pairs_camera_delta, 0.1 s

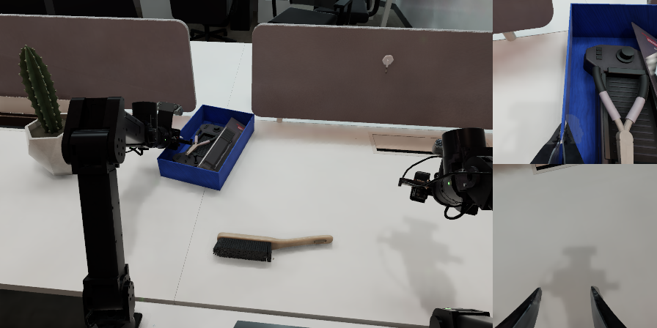R 398 69 731, 22 20 95, 94 23 -27, 49. L -215 -77 1069, 26 -5 96, 95 20 -25, 3. Camera 698, 0 -76 -65

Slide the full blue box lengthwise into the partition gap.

R: position x=+0 y=+0 z=+0 grip=+1 | L: position x=+1 y=-8 z=+8 rotation rx=+0.3 ry=+0.1 rz=+0.0 grip=-3
